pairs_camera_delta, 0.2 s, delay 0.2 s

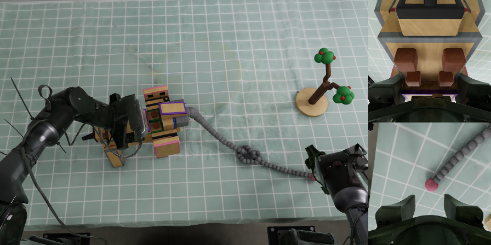R 365 135 809, 31 21 93, -44 -83 34, 45. L -123 12 803, 50 23 84, -21 -90 37, 63. Camera 856, 0 -38 -93

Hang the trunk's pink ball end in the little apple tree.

R: position x=+0 y=+10 z=+27 rotation rx=+0.0 ry=-0.2 rz=-0.1 grip=+1 | L: position x=-6 y=+15 z=+16 rotation rx=-2.6 ry=-2.0 rz=+1.5 grip=-41
